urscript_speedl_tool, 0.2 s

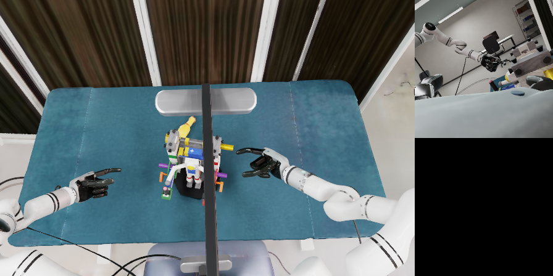R 99 939 438, -99 -16 -1, -9 49 87, 104, tips -15 69 143, -23 160 147, -24 69 86, -40 74 74, -55 78 62. L -300 993 422, 96 -16 24, -4 76 65, 100, tips -10 67 142, 0 157 149, 10 72 83, 28 75 80, 45 79 71. Camera 1238, -1 87 49, 100 1 0

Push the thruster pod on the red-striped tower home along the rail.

speedl(in_tool([0.053, -0.007, 0.023, 0.06, 0.01, -0.08]), a=5) # right
rq_move(0) # right
set_thumb([0.000, 0.000, 0.000]) # right
set_index([0.000, 0.000, 0.000]) # right
set_middle([0.000, 0.000, 0.000]) # right
set_ring([0.000, 0.000, 0.000]) # right
set_little([0.000, 0.000, 0.000]) # right
speedl(in_tool([-0.010, -0.032, -0.033, -0.14, -0.03, 0.02]), a=5) # left
rq_move(0) # left
set_thumb([0.000, 0.000, 0.000]) # left
set_index([0.000, 0.000, 0.000]) # left
set_middle([0.000, 0.000, 0.000]) # left
set_ring([0.000, 0.000, 0.000]) # left
set_little([0.000, 0.000, 0.000]) # left
